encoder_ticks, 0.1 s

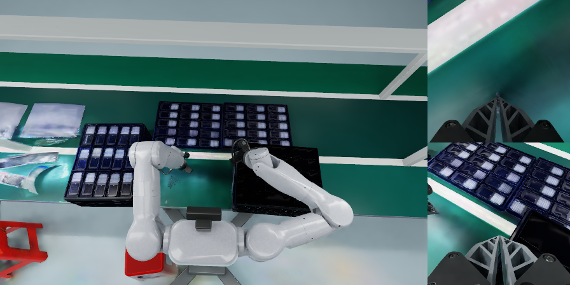R joints -2 -18 7 -129 127 48 -45, 418 -135 279, 53 29 -80, 48 -88 0, 0. L joints 157 86 -96 -93 -145 9 -5, 424 149 15, 16 -11 -98, -54 -84 0, 3. Camera -80 -26 1338, 46 1 -89, 3 -100 1
2022,1842,2133,584,3496,2600,1535,0,3840,3032,951,985,401,2147,1990,3

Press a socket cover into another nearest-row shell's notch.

2022,1842,2133,584,3496,2600,1535,0,3754,3018,955,922,386,2166,1988,0
